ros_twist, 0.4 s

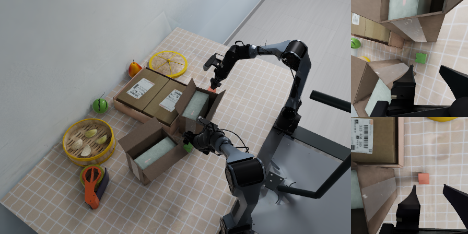R 369 -301 86, 26 1 -97, 1 -100 0, 65. L 289 70 84, 45 -21 -87, -89 -22 -41, 66. Camera 1 692 1140, 32 -53 -79, -85 -52 0

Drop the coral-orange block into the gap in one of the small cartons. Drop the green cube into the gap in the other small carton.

right_twist: {linear: {x: 0.018, y: 0.006, z: -0.063}, angular: {x: 0.00, y: -0.01, z: 0.09}}
right_gripper: {position: 0.065}
left_twist: {linear: {x: 0.029, y: -0.013, z: -0.056}, angular: {x: 0.05, y: 0.00, z: -0.13}}
left_gripper: {position: 0.064}
